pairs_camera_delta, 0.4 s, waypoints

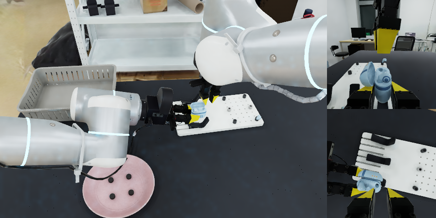R 139 -26 845, -3 67 74, 93 -26 28, 18. L 102 20 885, 95 9 28, 15 69 -71, 22. Camera 704, -1 -72 -70

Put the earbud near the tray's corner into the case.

R: position x=+87 y=+6 z=+14 rotation rx=+4.5 ry=+16.6 rz=+21.7 grip=+1 | L: position x=+0 y=+0 z=+0 rotation rx=+0.1 ry=-0.1 rz=+0.0 grip=-22
